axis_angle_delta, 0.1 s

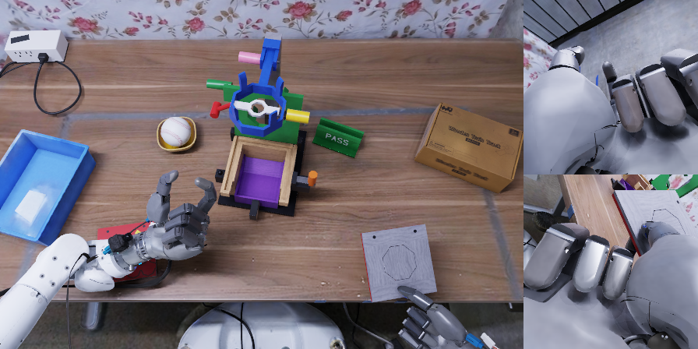R 297 -257 106, 66 73 19, -17 -11 98, 5, tips -41 -153 229, -40 -166 229, -19 -143 134, -1 -140 129, 18 -149 122. L 444 111 282, 25 -13 96, -34 -94 -4, 30, tips -59 146 226, -58 183 226, -29 149 127, -8 150 123, 8 157 114. Camera 149 -4 863, 46 -1 -89, -4 -100 -1

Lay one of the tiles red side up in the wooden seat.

right position: 0.6 1.1 1.7; rotation: 0.13 -0.85 0.52 5.8; gripper: 0.0; thumb: 0.0 0.0 0.0
left position: -2.4 -1.7 1.2; rotation: -0.24 0.16 -0.96 6.1; gripper: 3.2; thumb: 0.0 0.0 0.0; index: 0.0 0.0 0.0
